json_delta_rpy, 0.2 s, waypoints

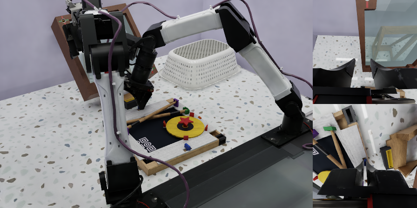R 363 30 44, 11 34 -93, 95 -31 0, 7. L 546 149 202, 85 4 -52, 5 -100 0, 51. Camera -515 570 654, 71 -49 -51, -57 -82 0

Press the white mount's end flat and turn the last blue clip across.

{"right": {"position": {"x": 1.6, "y": 0.0, "z": 5.3}, "rotation": {"roll": -0.2, "pitch": 0.6, "yaw": -14.0}}, "left": {"position": {"x": 0.0, "y": 0.1, "z": -0.1}, "grip": 0.61}}
